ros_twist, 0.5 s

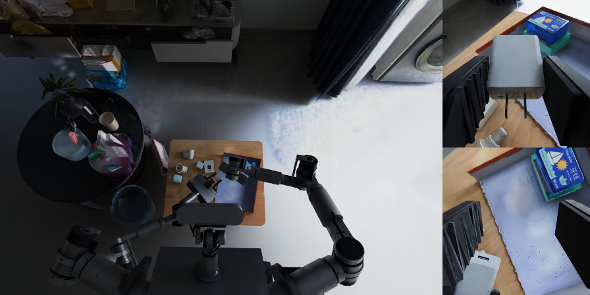R 442 -100 191, 37 -9 -93, -52 -84 -13, 56. L 402 -8 154, 62 -57 -54, -75 -64 -17, 38. Camera 63 -20 1529, 35 -1 -94, 2 -100 1

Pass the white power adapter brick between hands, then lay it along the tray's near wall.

right_twist: {linear: {x: -0.006, y: 0.015, z: -0.003}, angular: {x: 0.07, y: 0.07, z: -0.10}}
right_gripper: {position: 0.055}
left_twist: {linear: {x: 0.003, y: -0.001, z: 0.003}, angular: {x: 0.00, y: -0.01, z: 0.00}}
left_gripper: {position: 0.000}
